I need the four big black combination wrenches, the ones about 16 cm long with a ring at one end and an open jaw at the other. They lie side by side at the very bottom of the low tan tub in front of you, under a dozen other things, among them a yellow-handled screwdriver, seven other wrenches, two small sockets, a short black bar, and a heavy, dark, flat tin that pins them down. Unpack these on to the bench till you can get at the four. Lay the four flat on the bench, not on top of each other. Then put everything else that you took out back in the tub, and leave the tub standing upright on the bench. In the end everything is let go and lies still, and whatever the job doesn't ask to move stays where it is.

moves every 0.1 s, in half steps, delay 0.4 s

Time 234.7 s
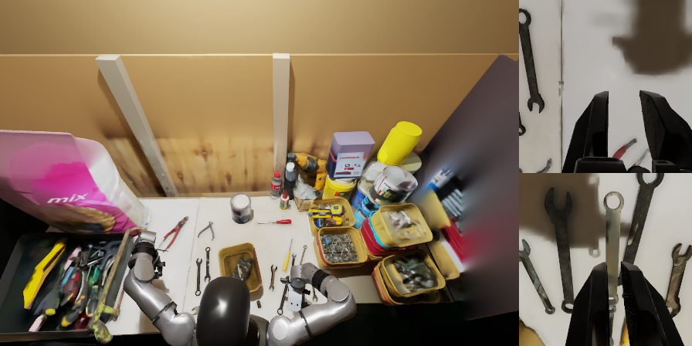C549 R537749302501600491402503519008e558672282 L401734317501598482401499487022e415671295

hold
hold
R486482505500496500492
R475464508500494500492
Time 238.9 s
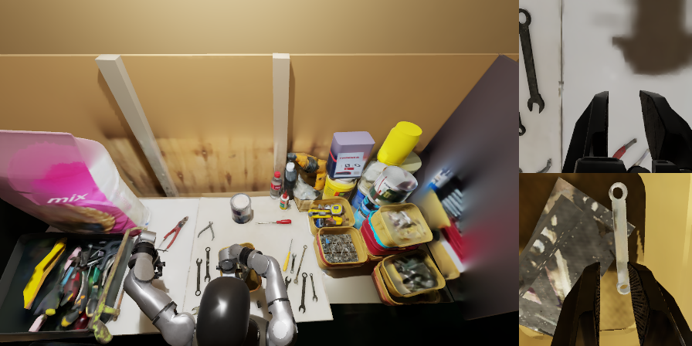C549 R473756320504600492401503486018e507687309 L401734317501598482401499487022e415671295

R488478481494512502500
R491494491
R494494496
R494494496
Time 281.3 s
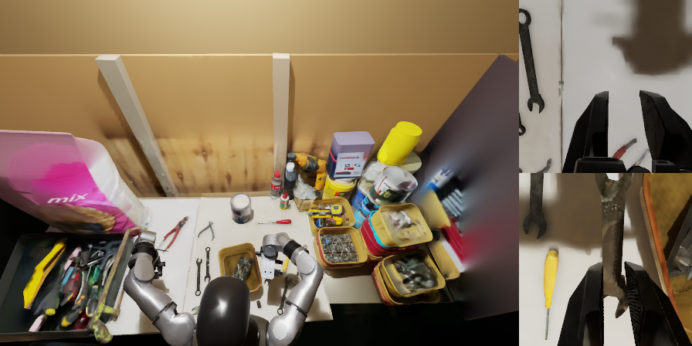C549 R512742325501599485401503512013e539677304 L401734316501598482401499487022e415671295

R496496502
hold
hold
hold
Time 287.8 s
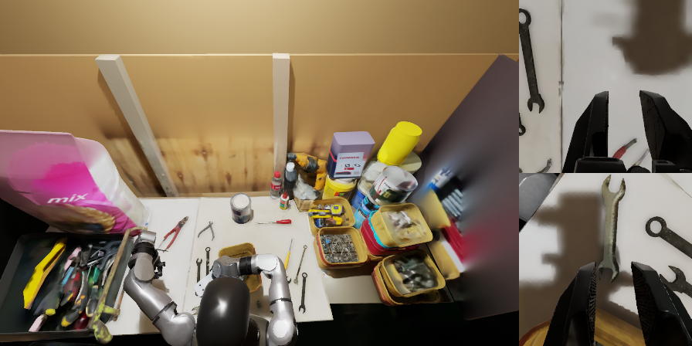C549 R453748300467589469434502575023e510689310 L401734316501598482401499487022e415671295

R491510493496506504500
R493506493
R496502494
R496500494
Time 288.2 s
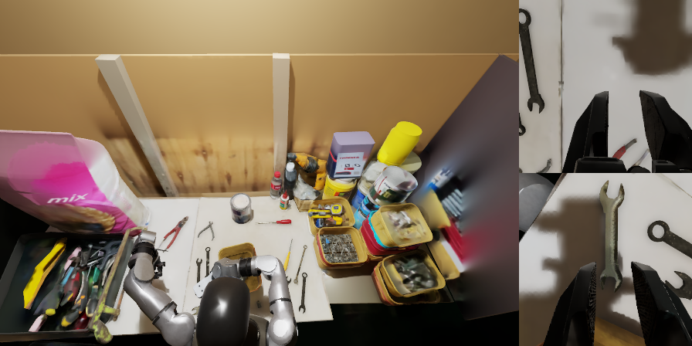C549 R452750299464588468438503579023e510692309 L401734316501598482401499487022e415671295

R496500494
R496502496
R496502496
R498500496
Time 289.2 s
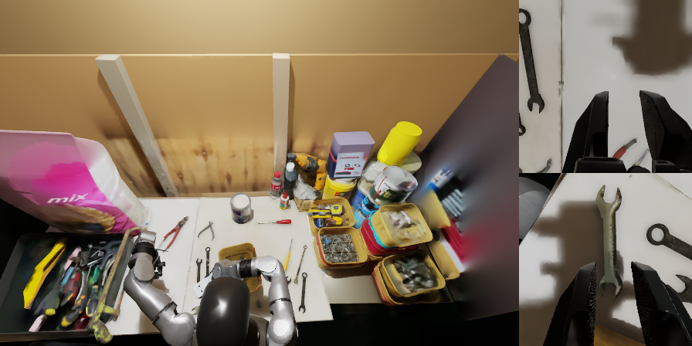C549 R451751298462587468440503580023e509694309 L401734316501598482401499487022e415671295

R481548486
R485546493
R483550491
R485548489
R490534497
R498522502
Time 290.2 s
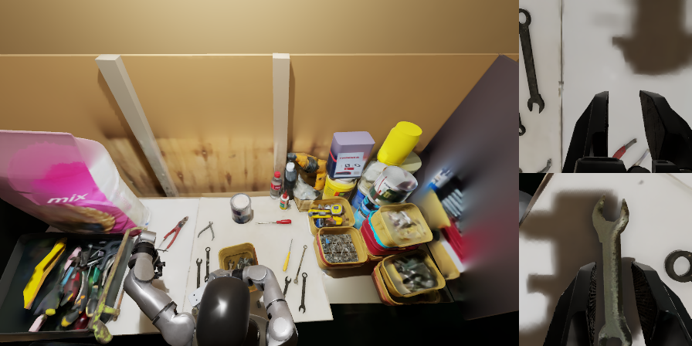C549 R444764293461586468441503580023e503702304 L401734316501598482401499487022e415671295

R504506498
R504506498502498498482
R504506498502498498482
R504506498502498498491
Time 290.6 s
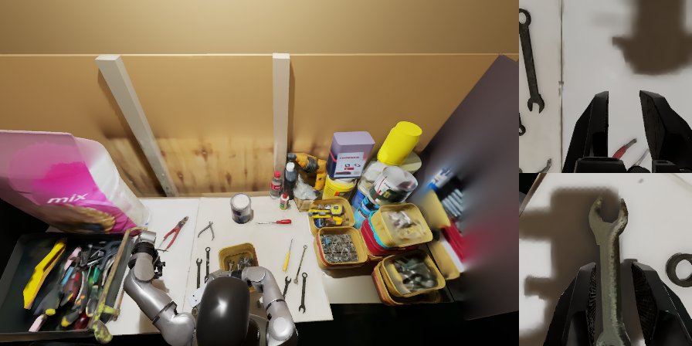C549 R444765293461586468441503581023e502703303 L401734316501598482401499487022e415671295

R504506500502498498492
R504506500502500498492
R504506500500500496492
R506476500
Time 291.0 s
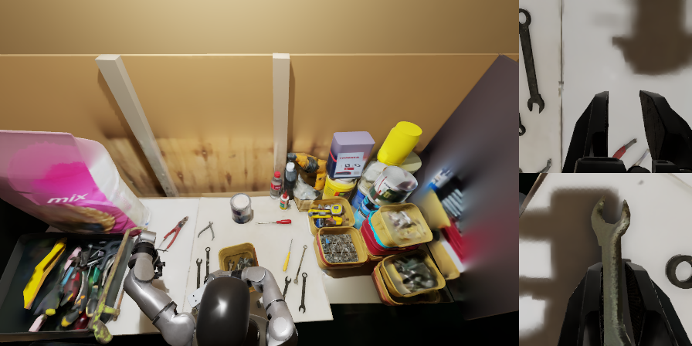C549 R444765293461586468440503580014e502703303 L401734316501598482401499487022e415671295

R508448501
R510408501502484498490
R506382498500468500490
R523384510500458498490
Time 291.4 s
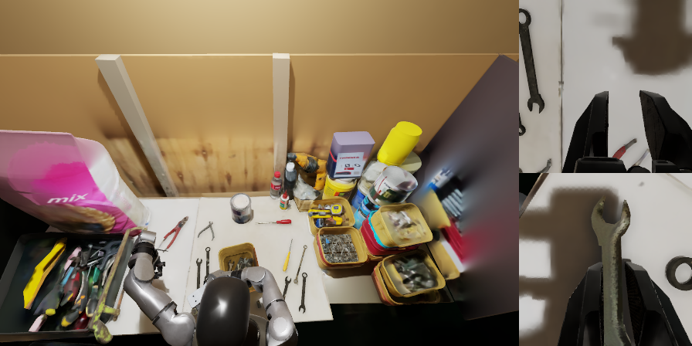C549 R444765293462587469440502580014e502701304 L401734316501598482401499487022e415671295

R540396521500458498490
R527434514498472502490
R508468501498484504490
R496488494498494502490
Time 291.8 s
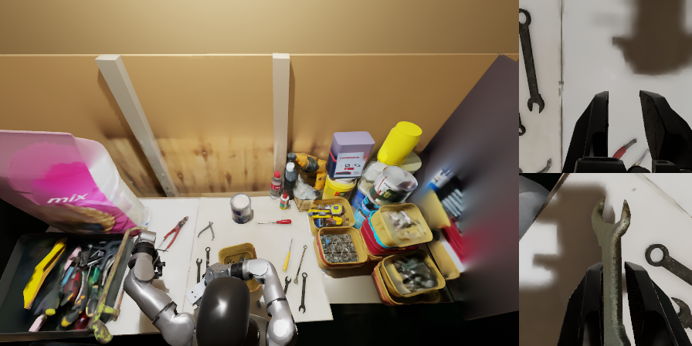C549 R447751296468589468432502573014e503693307 L401734316501598482401499487022e415671295

R496490498
R496490500
R496490502
R496492502
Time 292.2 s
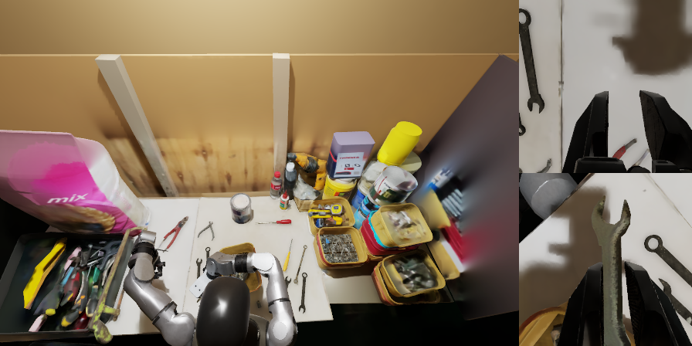C549 R452741298474589463422503562014e506685309 L401734316501598482401499487022e415671295

R498494500
hold
hold
hold
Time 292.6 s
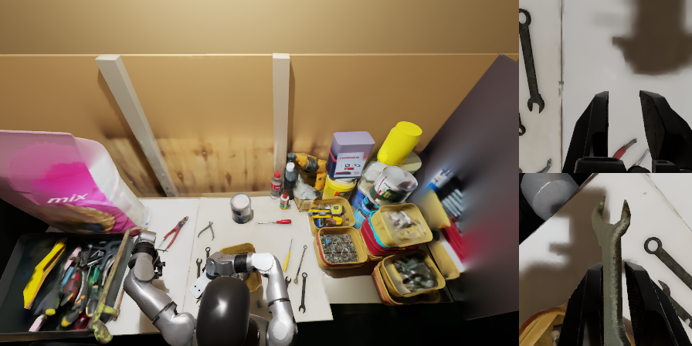C549 R451741298474589463421503562014e506685309 L401734316501598482401499487022e415671295

hold
R507490507500496500490
R513478513500492500490
R534482527502484500490
R551492540504478500490
R545500536504482500490
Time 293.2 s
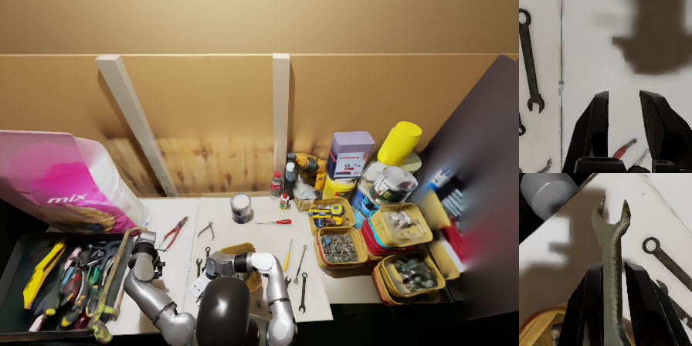C549 R451740299474589463421502561014e507684309 L401734316501598482401499487022e415671295

R549506536502480498490
R556506542502478496490
R562506547504478496490
R564510549504478496490
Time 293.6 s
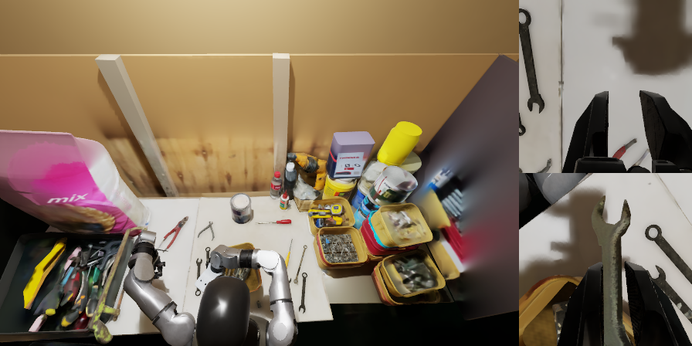C549 R457736303477590462416501554014e511683310 L401734316501598482401499487022e415671295

R566514549504476498490
R545512534502484498490
R532526523502486498490
R525542516502486496490e484516499
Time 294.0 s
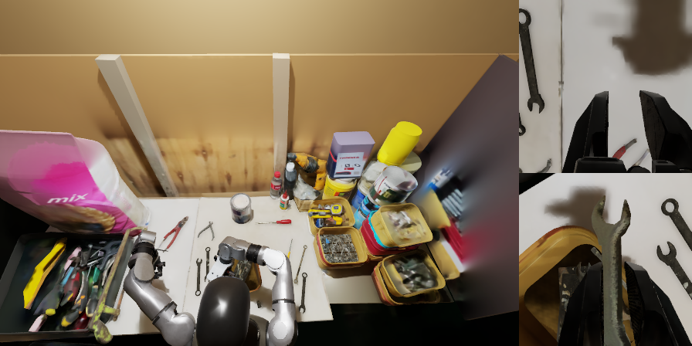C549 R468737312483591461409501542014e515684310 L401734316501598482401499487022e415671295

R519566513504486496490e474530496
R513578509502488498490
R508568503502494498490
R511554509
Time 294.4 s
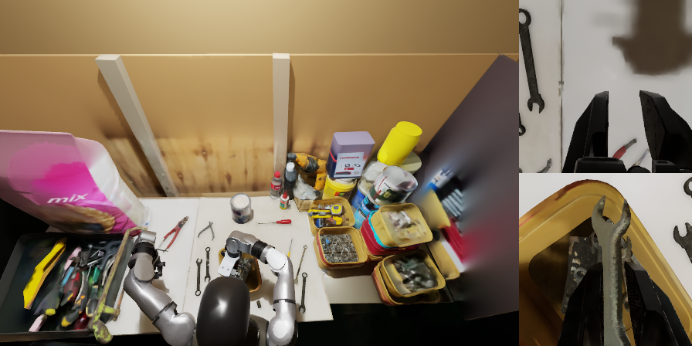C549 R474741317488591461405501532014e515688310 L401734316501598482401499487022e415671295

R511532507
R506522504
R508512503500500498514
R508508501500500498510
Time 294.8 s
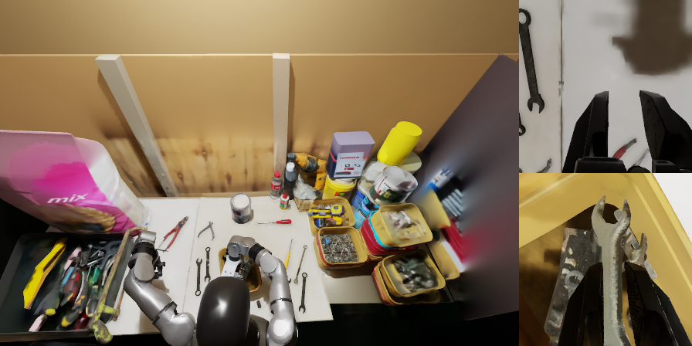C549 R475751317490591461404501527014e511693309 L401734316501598482401499487022e415671295

R506506500500500496507
R506506498
R506506500
R504504500
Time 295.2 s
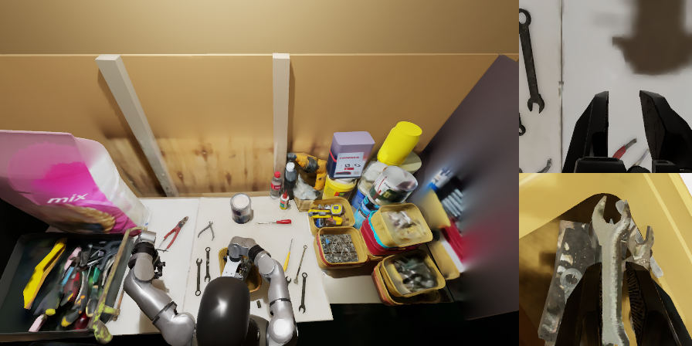C549 R475754318489592461404500527023e510696308 L401734316501598482401499487022e415671295

R504480500
R502456498
R505440490504490502500
R508440477508482503500
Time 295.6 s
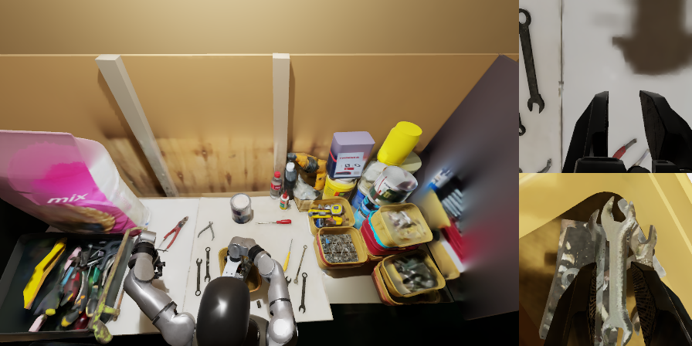C549 R475755318491592462404502527023e510694309 L401734316501598482401499487022e415671295

R504462480506484504500e523446506
R497486484502492502500e504470502
R495500490
R498500496
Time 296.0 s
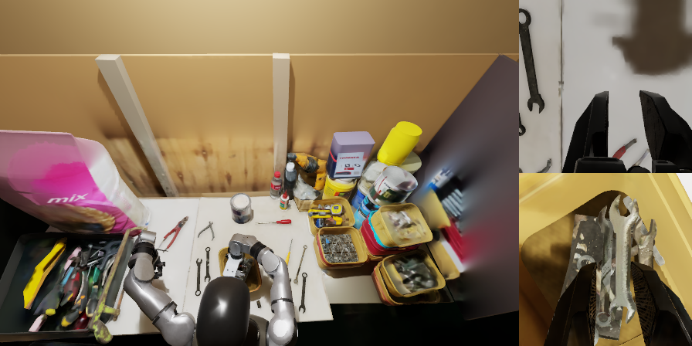C549 R478747319493593464403502526023e513690310 L401734316501598482401499487022e415671295

R496498498
R496498500
hold
hold
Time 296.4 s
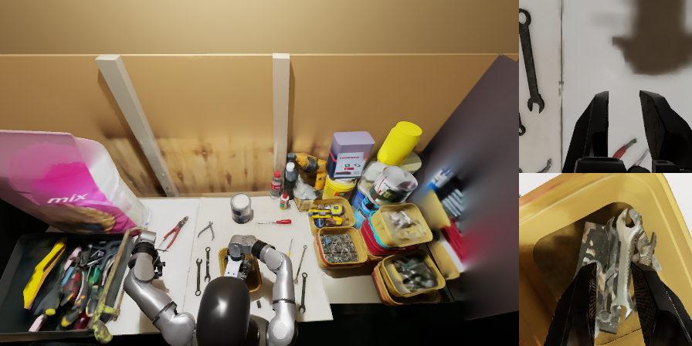C549 R478744316494593465402502520023e516684310 L401734316501598482401499487022e415671295

hold
R513488487506490500500
R528478476514482501500
R549482456520472498500
R558496443520468498500
R548502448516472497500
R548506448516472497505
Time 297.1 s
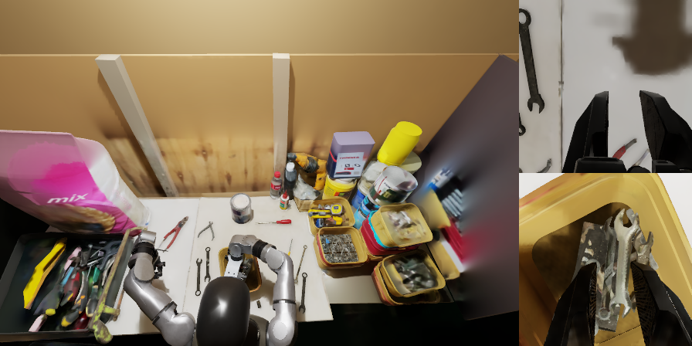C549 R479742316493594467402500520023e518682310 L401734316501598482401499487022e415671295

R554508447518470499505
R550508454518474499500
R544516454516474499500
R541520461516476499500
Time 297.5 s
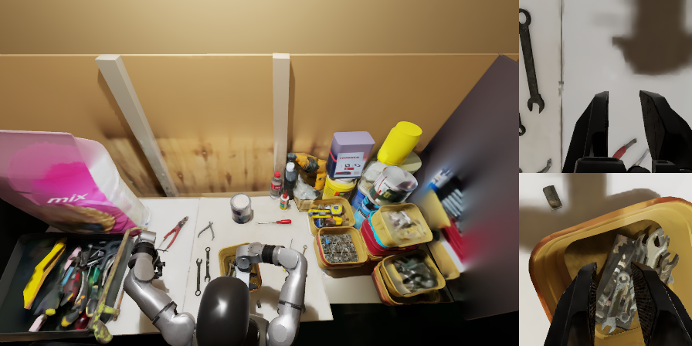C549 R488740308498598478400498503024e528673308 L401734316501598482401499487022e415671295

R541522465516476499500
R532518471512480499500
R522522480510484499500
R517526485506488500500
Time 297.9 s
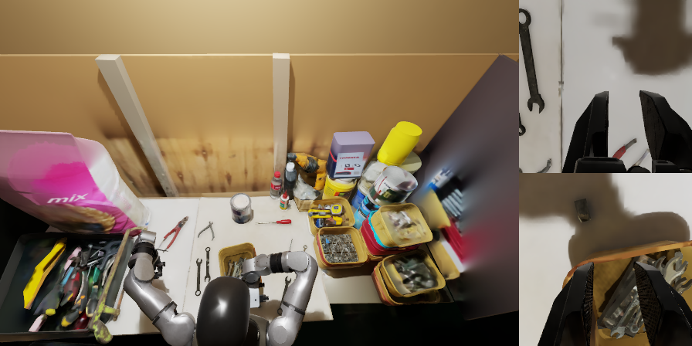C549 R496741301500599487400499491027e534670305 L401734316501598482401499487022e415671295

R513526487506488500500
R511522489504490500500
R509520491504492498500
R507518491502492498500
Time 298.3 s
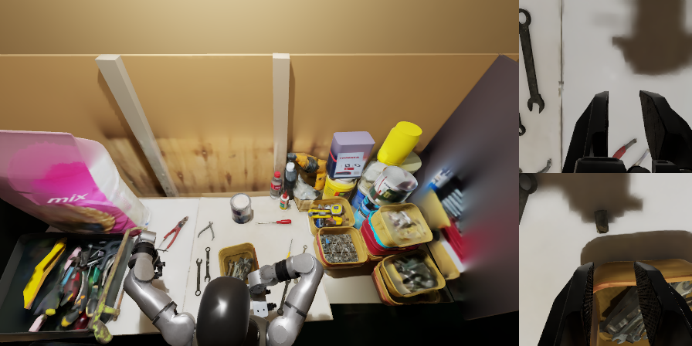C549 R501744297501600495402500480027e538670303 L401734316501598482401499487022e415671295

R507518489502492498500
R509516489502492500500
R509516489502494500500
R505510492
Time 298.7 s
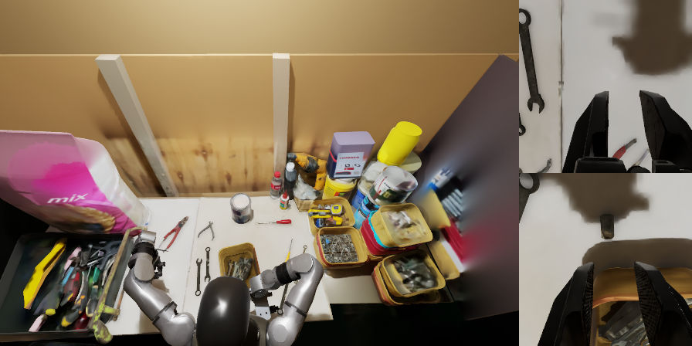C549 R502747297501600498403501477027e538672304 L401734316501598482401499487022e415671295

R503508492
R503506492
R503506490
R503506490
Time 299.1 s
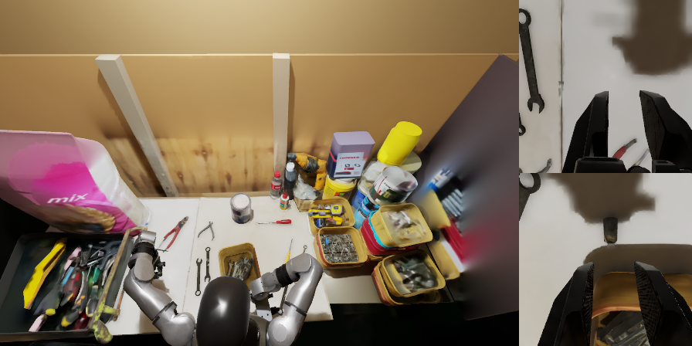C549 R503749296501600501403501474027e538673304 L401734316501598482401499487022e415671295

R503504490
R504502494
R502502496
hold
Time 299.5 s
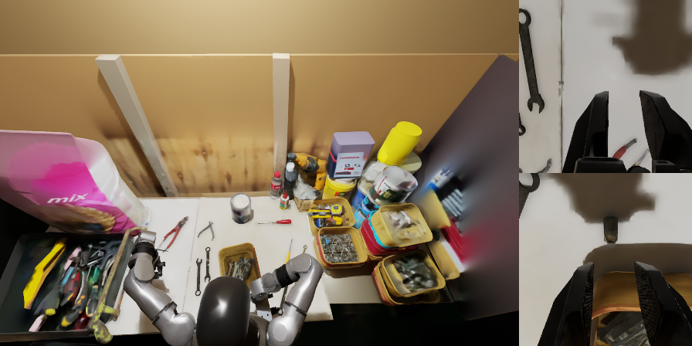C549 R503749296501600501403501474027e538674304 L401734316501598482401499487022e415671295

hold
hold
hold
R502524500
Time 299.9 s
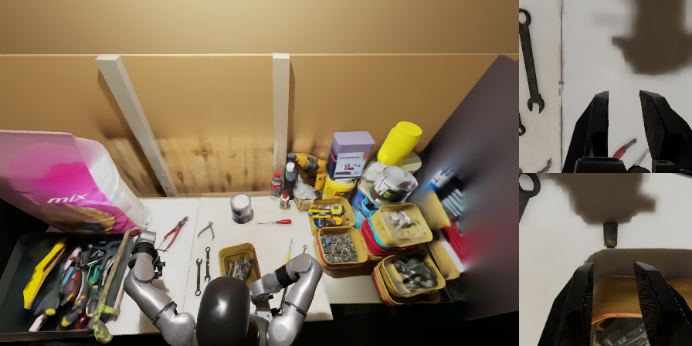C549 R503749295501600500404501473027e538675305 L401734316501598482401499487022e415671295

R502550500
R502560504
R501558512
R501544512
R501534512
R501522510
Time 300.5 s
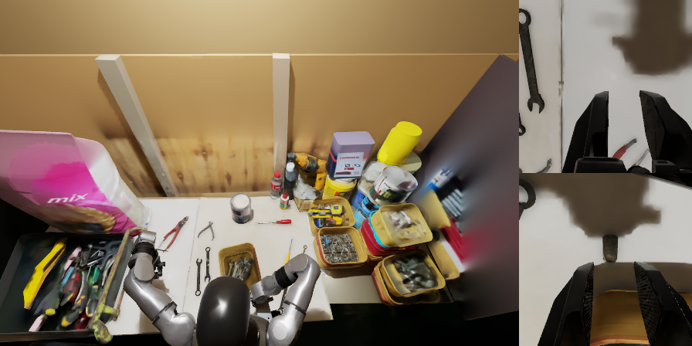C549 R503755294502600498404501472027e537679306 L401734316501598482401499487022e415671295

R500516506
R500508504
R500504504
R500502504500500498479
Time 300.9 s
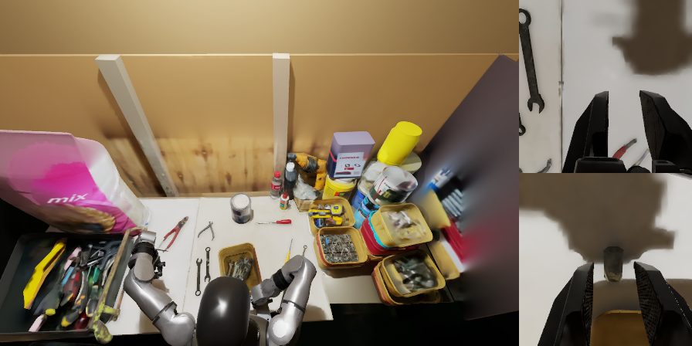C549 R503763294502600499404501473027e535685307 L401734316501598482401499487022e415671295

R500502502500500498479
R500500502500500500489
R500500502500500500493
R500500502500500500493
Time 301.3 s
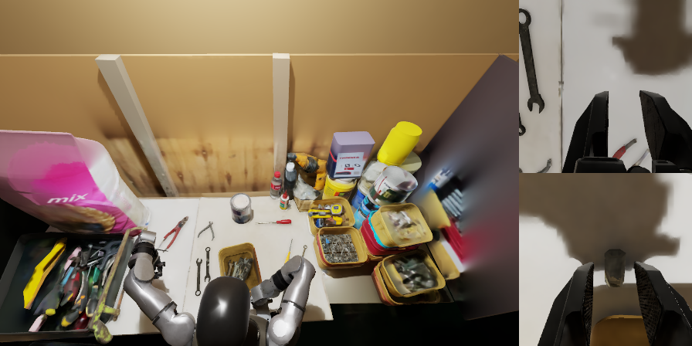C549 R503764295502600500404502473023e535686307 L401734316501598482401499487022e415671295

R500500502500500500493
R500474502
R500448502
R498414496496490498490
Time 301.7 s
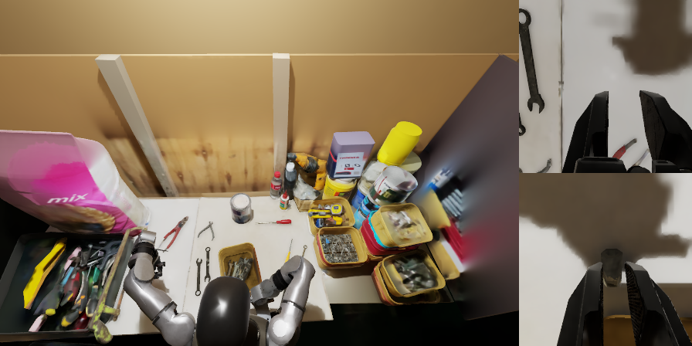C549 R503764295502600500404502472014e534686307 L401734316501598482401499487022e415671295

R497398488492478497490
R494408495490476497490
R490424497488476497490
R492458499490486499490
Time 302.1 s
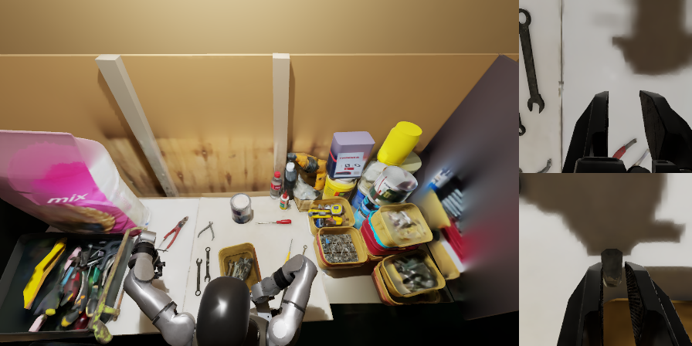C549 R504758297502600502404502472014e536681306 L401734316501598482401499487022e415671295

R496480500496496500490
R498496498
hold
R496498502
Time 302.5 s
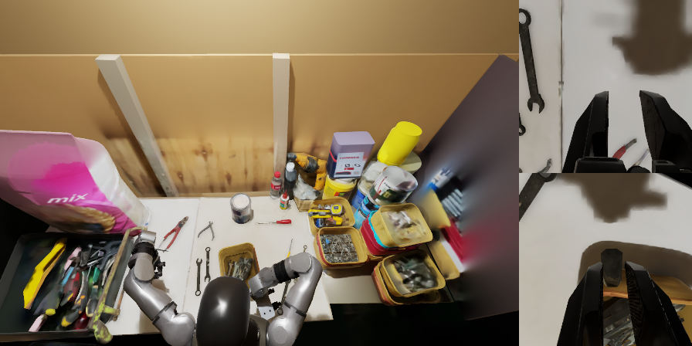C549 R503743297504600498409503459014e536668304 L401734316501598482401499487022e415671295

hold
hold
hold
hold
hold
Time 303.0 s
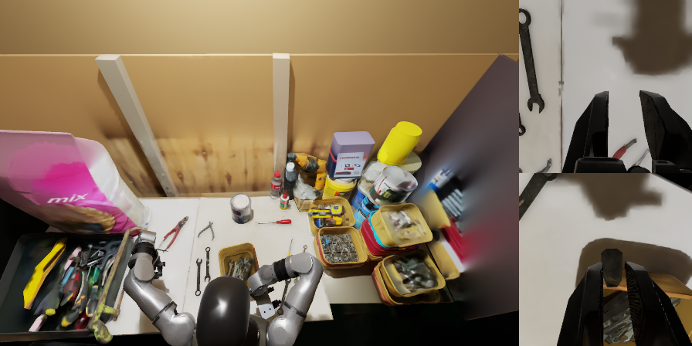C549 R503742297504600497409502458014e536667303 L401734316501598482401499487022e415671295

R492494521498492498490
R483488539496486498490
R473492560494482498490
R467498569494482498490
R469500569496482498490
R473520564496482498490
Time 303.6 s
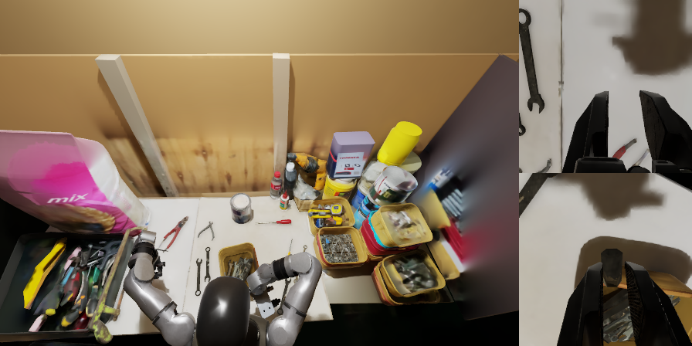C549 R501741300505600496411503455014e534667304 L401734316501598482401499487022e415671295

R477540562496480498490
R486534547498488498490
R497540534502490498490
R500556520500490500490
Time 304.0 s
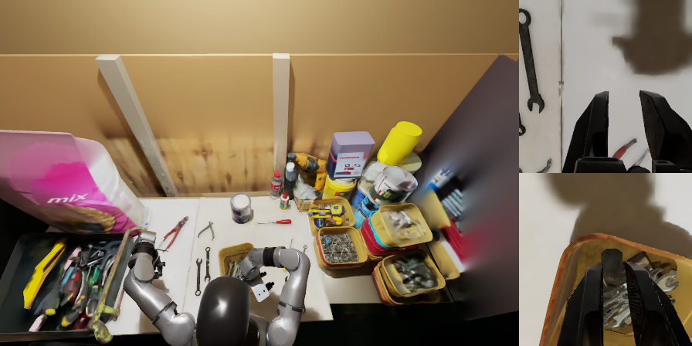C549 R496742309507599492416502446014e526669307 L401734316501598482401499487022e415671295

R501558516500490500490
R503546518504496500490
R503540516
R501530510
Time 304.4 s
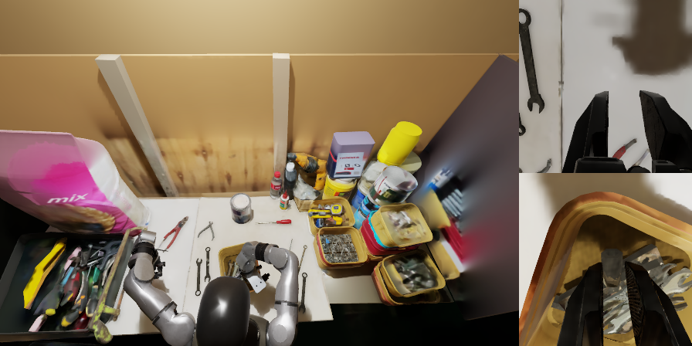C549 R493752314509599488422500437014e519677310 L401734316501598482401499487022e415671295

R503516512
R505504512504500498514
R505502508502500498511
R504500506502500498508
